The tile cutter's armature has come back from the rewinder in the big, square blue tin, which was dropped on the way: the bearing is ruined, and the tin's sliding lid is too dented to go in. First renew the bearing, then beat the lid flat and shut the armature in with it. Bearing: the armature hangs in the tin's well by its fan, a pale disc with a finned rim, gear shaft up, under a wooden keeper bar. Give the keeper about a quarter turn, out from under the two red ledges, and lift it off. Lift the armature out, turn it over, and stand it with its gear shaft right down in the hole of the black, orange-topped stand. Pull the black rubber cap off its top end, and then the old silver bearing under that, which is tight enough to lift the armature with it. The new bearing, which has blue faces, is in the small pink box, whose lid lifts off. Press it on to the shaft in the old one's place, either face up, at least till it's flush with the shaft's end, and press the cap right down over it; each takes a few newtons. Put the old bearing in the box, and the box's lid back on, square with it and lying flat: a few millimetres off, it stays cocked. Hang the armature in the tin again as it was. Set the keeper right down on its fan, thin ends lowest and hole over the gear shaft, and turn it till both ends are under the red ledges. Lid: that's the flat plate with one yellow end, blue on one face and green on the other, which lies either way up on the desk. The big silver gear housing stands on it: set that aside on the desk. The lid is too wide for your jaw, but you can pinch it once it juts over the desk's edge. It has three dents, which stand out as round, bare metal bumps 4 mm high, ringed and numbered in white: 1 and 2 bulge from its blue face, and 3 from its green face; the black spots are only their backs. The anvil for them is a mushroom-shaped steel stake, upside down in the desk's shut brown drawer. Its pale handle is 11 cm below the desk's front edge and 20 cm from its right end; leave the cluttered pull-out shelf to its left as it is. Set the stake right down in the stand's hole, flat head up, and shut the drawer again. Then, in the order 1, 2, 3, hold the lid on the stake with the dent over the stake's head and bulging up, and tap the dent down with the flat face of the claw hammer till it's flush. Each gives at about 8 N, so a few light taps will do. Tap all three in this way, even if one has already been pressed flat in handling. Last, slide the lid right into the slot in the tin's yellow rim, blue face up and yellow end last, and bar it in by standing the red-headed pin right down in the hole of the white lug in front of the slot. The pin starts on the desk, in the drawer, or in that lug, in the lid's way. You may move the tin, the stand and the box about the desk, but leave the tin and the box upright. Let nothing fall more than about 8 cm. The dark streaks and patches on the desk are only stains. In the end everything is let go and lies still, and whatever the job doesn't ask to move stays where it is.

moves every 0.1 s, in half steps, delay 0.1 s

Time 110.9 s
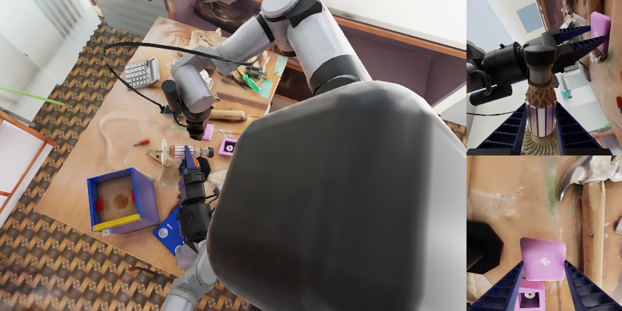C572 R476711341492600502520499598059e532610361 L466676314487500599453588494039e465642191

R553476472 L499506498491500565490
R555484471 L499504498492500562490
R558490468 L502504499492500566490
R560494467 L499504498492500562490
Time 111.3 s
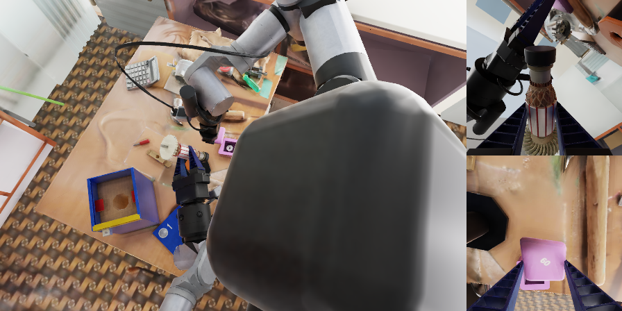C572 R487707336491600502520499598059e538605363 L466676314487499599416553489039e465642191

R538498478 L499506498494500536490
R532500483 L499504498495500529490
R531500485 L499506498493500535490
R533502484 L499504498496500531490
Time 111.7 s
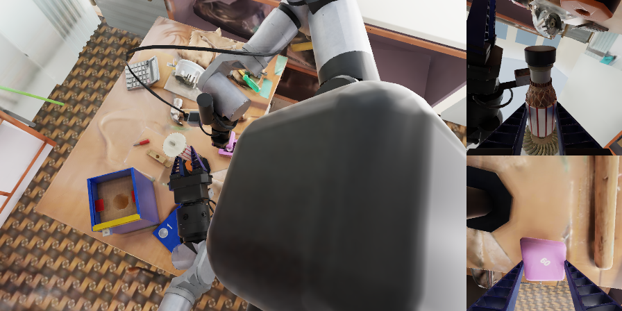C572 R495707332491600502519500598059e542603364 L467676315487499599404527488039e464641192

R525502487 L499504498496500524490
R521500489 L498506497496500519490
R518500491 L499504498496500517490
R515502493 L499504498497500514490
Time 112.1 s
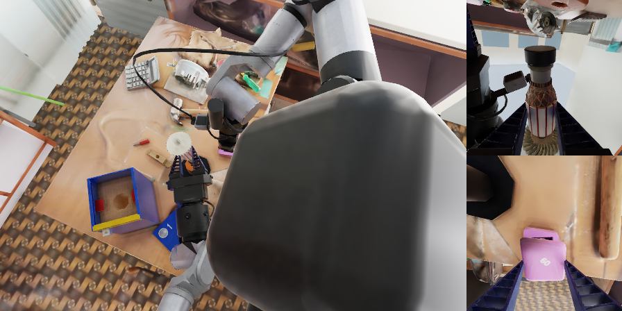C572 R499707330491600502519500598059e544602364 L466676314487499599401511487039e464641192

R515502493 L499504498497500514490
R515500493 L499504498497500514490
R513500494 L499504498499500513490
R510500496 L498502497498500508490
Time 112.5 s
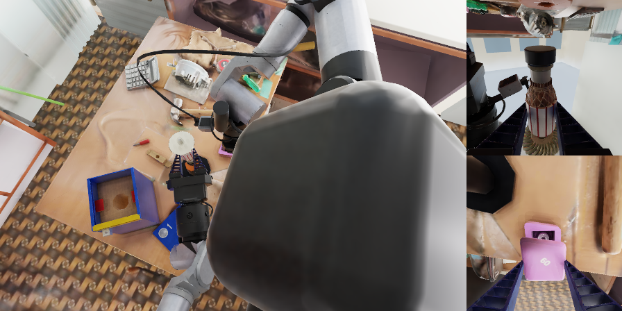C572 R501707328491600502519500598059e545602364 L467676315488500599401502488039e464641192

R506500499 L496504498
hold
L497502499
L497502499
L498504497
L499502498
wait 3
R485526502
R474546504
